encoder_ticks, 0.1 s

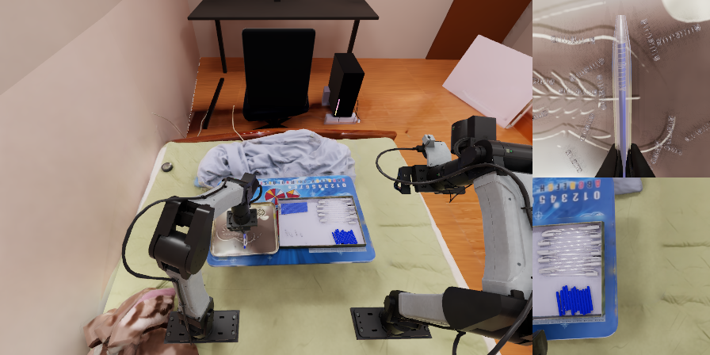R joints -14 76 97 -83 -6 -10, 273 -325 312, 48 -2 -88, -4 -100 0, 98. L joints -21 103 67 -55 0 -24, 289 164 42, -2 0 -100, 6 -100 0, 6. Camera -108 77 804, 65 0 -76, -2 -100 -2
1893,2912,3155,1103,1985,1930,98,1812,3224,2812,1423,2051,1770,6

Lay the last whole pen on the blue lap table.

1893,2912,3155,1103,1985,1930,98,1810,3195,2820,1397,2052,1769,0
